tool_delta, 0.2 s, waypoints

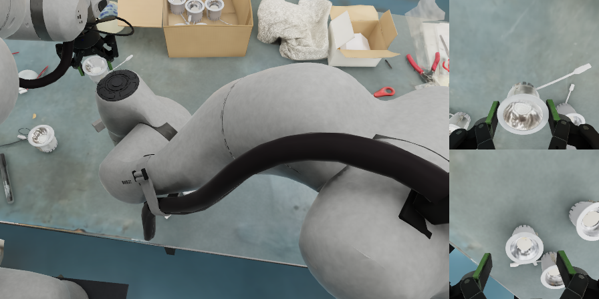R -129 797 338, 2 100 -1, 69 0 73, 85. L -289 763 618, 0 100 2, 95 -1 31, 64. Camera 888, 7 89 45, 100 -7 0

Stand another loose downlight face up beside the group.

R487500499500502494501 L441519508502499466459
